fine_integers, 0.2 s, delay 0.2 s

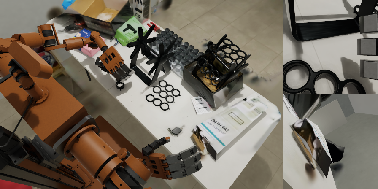R 324 -423 133, 92 2 -39, -3 100 -1, 114, tips -129 -30 147, -226 -162 111, -203 -195 108, -176 -221 95. L 483 180 81, 41 11 -91, 49 -86 11, 62, tips -133 57 131, -157 128 128, -130 154 128, -105 178 116. Camera -16 -492 1150, 39 35 -85, 67 -74 0
32405,-42264,13253,-333,19680,130,11400,-12874,-3006,14735,-22643,-16231,11117,-20340,-19465,10824,-17627,-22110,9511,48313,17954,8070,29545,8166,6741,6218,-13303,5691,13110,-15692,12772,12799,-13048,15369,12807,-10494,17806,11621

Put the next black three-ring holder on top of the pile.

32504,-42080,13340,-337,19678,136,11400,-12884,-3003,14735,-22554,-16180,11193,-20275,-19425,10879,-17606,-22096,9530,46818,17245,9874,29583,8243,6680,6139,-13296,5688,13114,-15669,12751,12803,-13053,15375,12805,-10483,17794,11623
